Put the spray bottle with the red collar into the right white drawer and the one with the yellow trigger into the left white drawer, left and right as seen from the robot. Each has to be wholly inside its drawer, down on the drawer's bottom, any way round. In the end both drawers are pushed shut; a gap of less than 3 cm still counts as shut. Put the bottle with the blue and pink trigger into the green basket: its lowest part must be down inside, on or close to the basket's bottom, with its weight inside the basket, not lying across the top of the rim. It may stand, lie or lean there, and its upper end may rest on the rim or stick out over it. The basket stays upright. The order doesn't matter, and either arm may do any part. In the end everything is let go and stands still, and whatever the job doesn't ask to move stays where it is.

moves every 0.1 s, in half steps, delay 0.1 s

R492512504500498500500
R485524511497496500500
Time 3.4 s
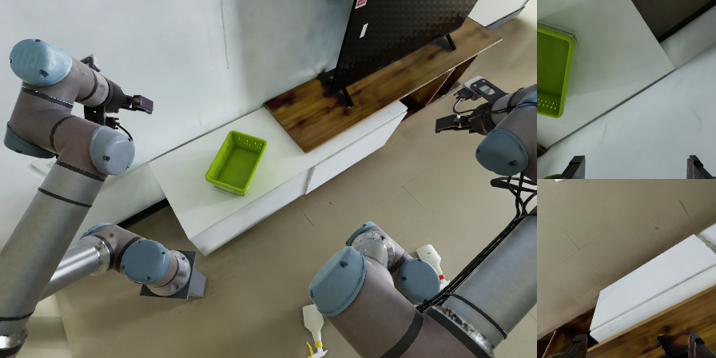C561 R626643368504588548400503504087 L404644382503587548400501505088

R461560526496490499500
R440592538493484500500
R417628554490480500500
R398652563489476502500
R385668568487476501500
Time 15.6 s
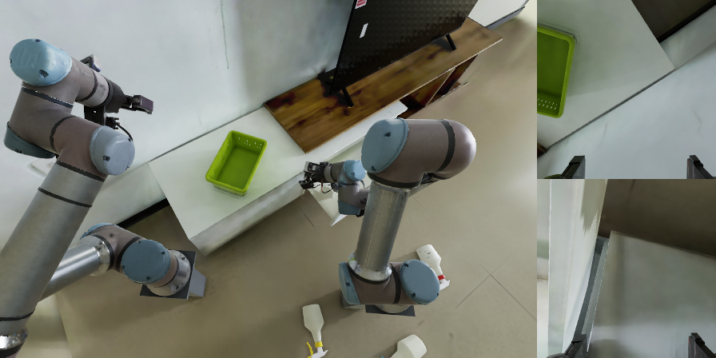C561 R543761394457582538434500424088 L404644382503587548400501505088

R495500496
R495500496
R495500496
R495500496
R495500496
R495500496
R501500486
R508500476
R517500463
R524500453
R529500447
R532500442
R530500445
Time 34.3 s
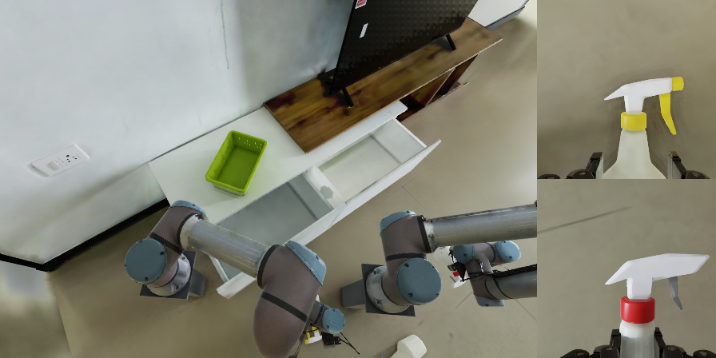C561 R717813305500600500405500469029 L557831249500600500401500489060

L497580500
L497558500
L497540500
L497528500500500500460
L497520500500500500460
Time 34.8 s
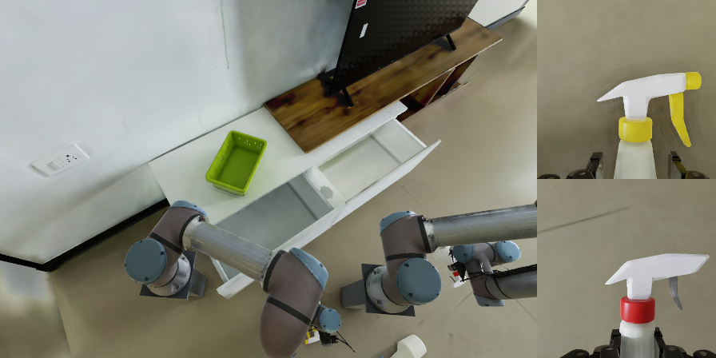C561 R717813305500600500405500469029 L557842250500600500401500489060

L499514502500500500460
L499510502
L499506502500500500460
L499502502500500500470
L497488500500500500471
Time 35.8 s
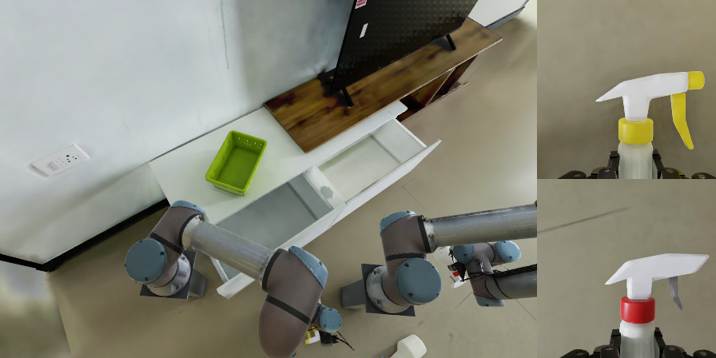C561 R717813305500600500405500469029 L557836250500600500401500489029

L498350499
L498374499
L497416500
L498448499
L500472500
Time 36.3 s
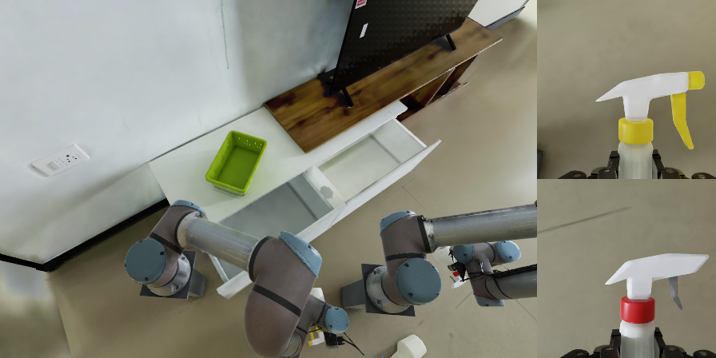C561 R717813305500600500405500469029 L557816250500600500401500489029

L500488500
L500494500
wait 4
R500484500 L500486500
R500470500 L500470500
R495442511499494502490 L494428508502494501490
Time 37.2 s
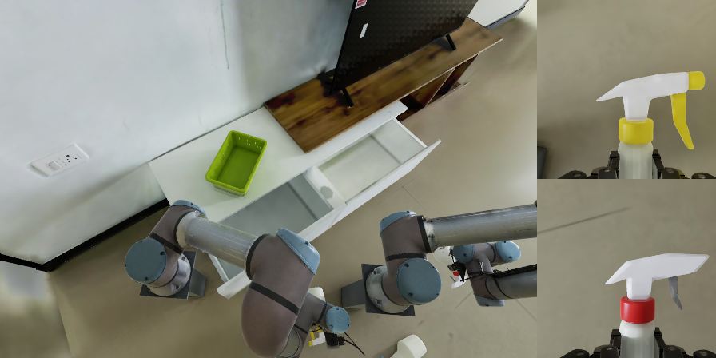C561 R717813305500600500405500469029 L557813250500600500401500489029

R486418522499490502490 L488390516503488502490
R469392554496474505490 L477350532504476501490
R452372581497462508490 L468322548506466502490
R433362610497446508490 L457306563507458500490
R419358629496438509490 L449298574508452499490
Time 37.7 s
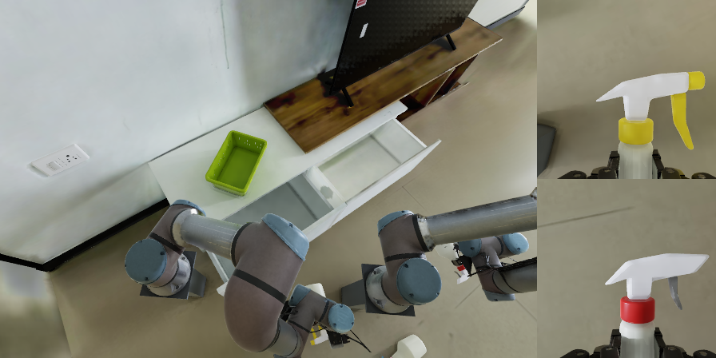C561 R715800311499600499408499461029 L554796253500600502402500481029

R410360642497430508490 L442296581510448497490
R403362649499426509490 L437296588508444496490
R398364653499424509490 L435298594507440493490
R394366655500422507490 L433302600506438492490
R391368655500422507490 L428310611504432491490
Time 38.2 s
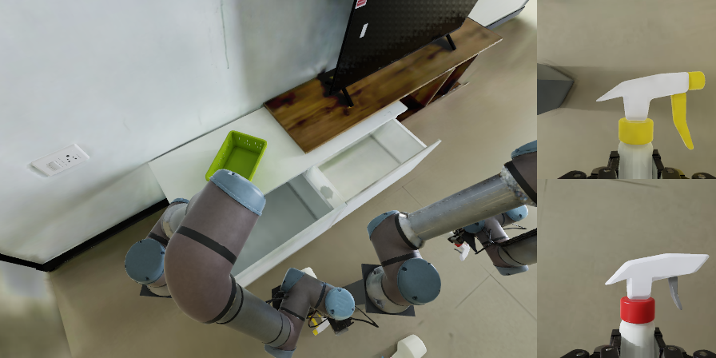C561 R702779332495600497428494431029 L546765265500600506411503455029

R394368655501422506490 L424318620503428490490
R391370655501422506490 L417340640500420490490
R391370655502422504490 L411362655497412490490
R389370654502422504490 L407398674494402491490
R386370655502422504490 L403430686493394493490
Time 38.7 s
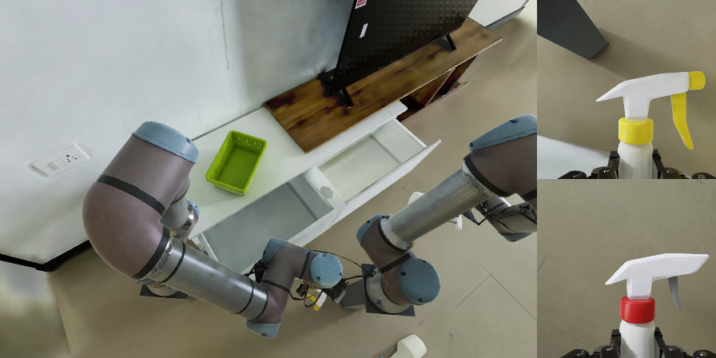C561 R686759356494600495462493408029 L535739284503600507435507424029

R384372655503424502490 L402468695490384493490
R381376656503424502490 L401498700490378493490
R376386659502428501490 L402532698489374495490
R373398663503428500490 L403556694489372495490
R369424669501432498490 L407588682490376497490
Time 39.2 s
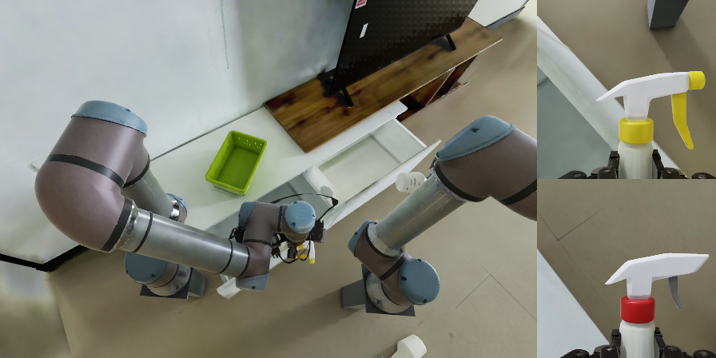C561 R669741380494600494501494400029 L521734313503600504490505401029

R365446671501434496490 L412614671490380500490
R364488673497436493490 L423638642492398504490
R363522670496438492490 L436654617494414505490
R370568660493440490490 L454666578494442505490
R378604649491444489490 L469674549496462505490
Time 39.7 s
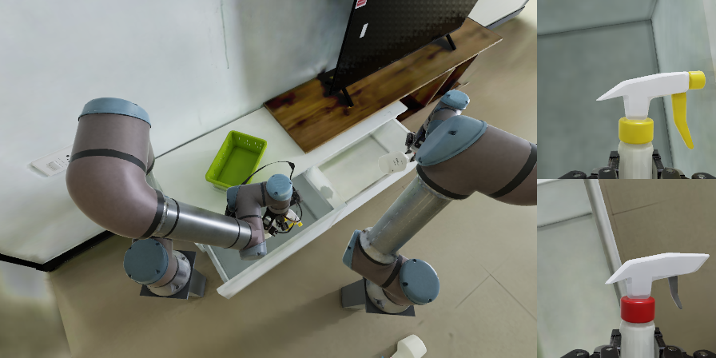C561 R649734405499600493534493406029 L509751337501600501546500411029

R398640621491454489490 L481684526498480503490
R414668599491462489490 L489692512499490502490
R441684566493474493490 L492694504
R464692540496484495490 L494692501
R480696520497492498490 L496668499
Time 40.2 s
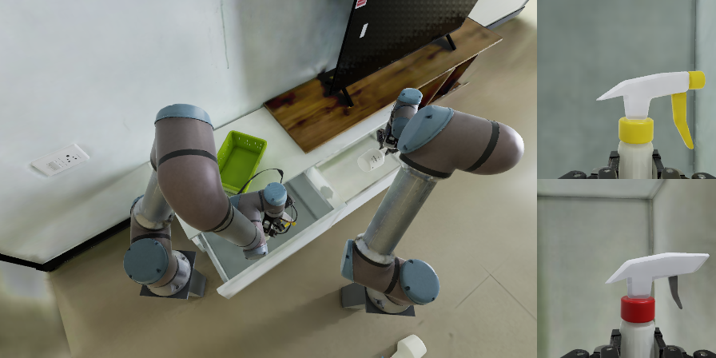C561 R635755423507599489554487417029 L506778342500600500556500417029

R491698509 L497642500
R496696502 L498610499
R497692500 L498586499
R498666499 L498560499
R498642499 L498542499
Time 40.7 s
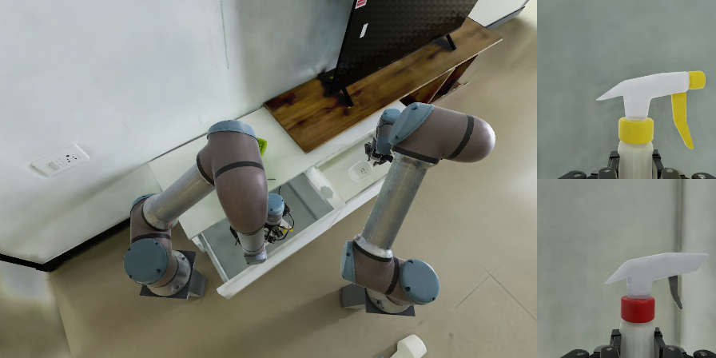C561 R633786425508599488556486418029 L506799342500600500556500417029

R500610497 L500528500500500500529
R501586498 L500520500500500500529
R501560498 L500512500500500500529
R501540498 L500508500500500500529
R500528500500500500529 L500506500500500500521
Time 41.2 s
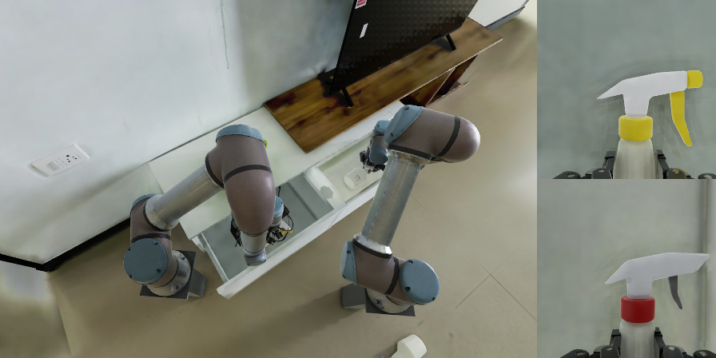C561 R633799425508599488556486418029 L506802342500600500556500417044

R500518500500500500529 L500504500500500500506
R500512500500500500529 L500504500
R500508500500500500529 L500504500
R501506498500500500522
R501506498500500500505
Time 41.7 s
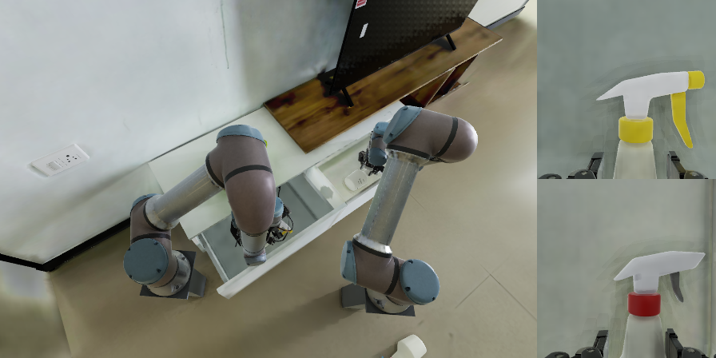C561 R633802425508599488556486418058 L506802342500600500556500417058

hold
hold
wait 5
R500486500 L500486500
R498472499 L500472500
R498438499 L500436500
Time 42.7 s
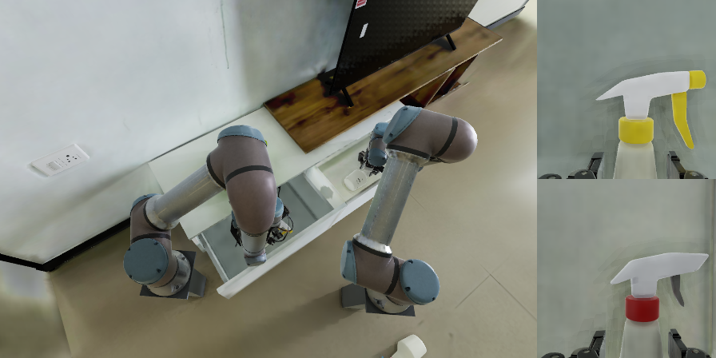C561 R633802425508599488556486418058 L506802342500600500556500417058

R499402502 L500404500
R499358502500500500460 L500360500500500500460
R499324502500500500460 L498324499500500500460
R499298502500500500460 L498298499500500500460
R500282500 L497282498
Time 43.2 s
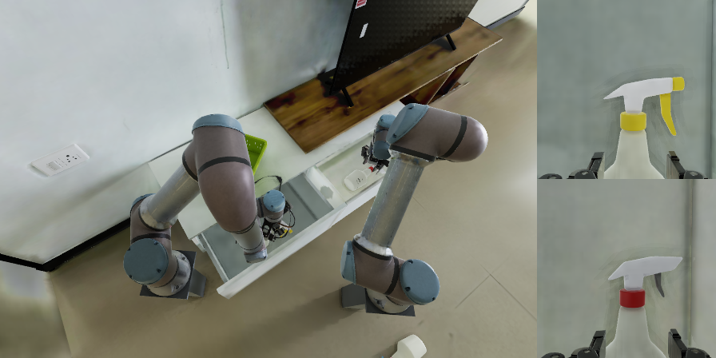C561 R633787425508599488556486418050 L506786342500600500556500417050

R498274499500500500460 L496274499500500500460
R498268499500500500474 L496270499500500500472
R505284489502500501483 L504288488500500500482
R511300481504500501483 L511306478500500500483
R532344452508500503500 L533348447
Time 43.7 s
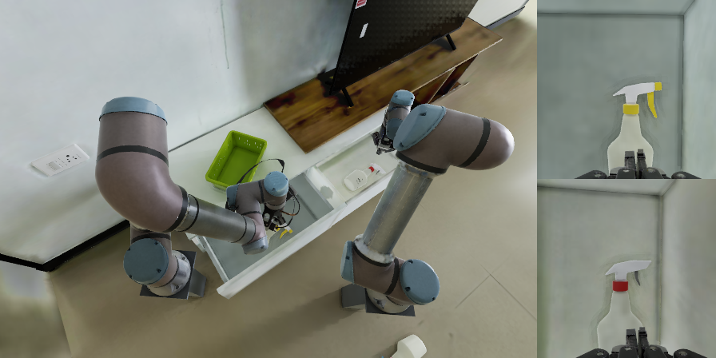C561 R633754424507599488556486418002 L506754342500600500556500417002

R551382426509500504500 L551386419
R576426387511500508500 L578430381
R595460357515500511500 L598462354
R599486352516500512500 L606484342
R598502354517500510500 L608498339
